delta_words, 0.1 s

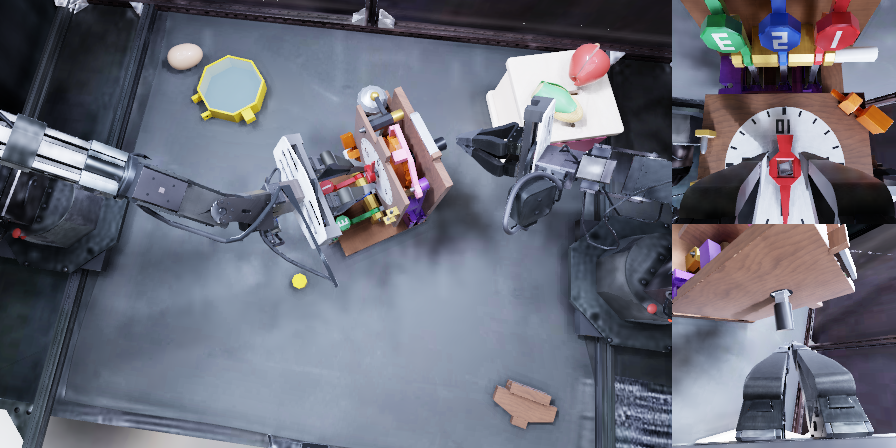R 173 569 254, -82 41 40, -14 -82 55, 0. L 31 583 206, 79 51 34, -39 -1 92, 22. Camera 718, -1 97 23, 100 1 0

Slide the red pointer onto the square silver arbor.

R right 5 down 7 away 7 tipnear 1 cw 1 tipleft 2 L tipaway 0 close 10
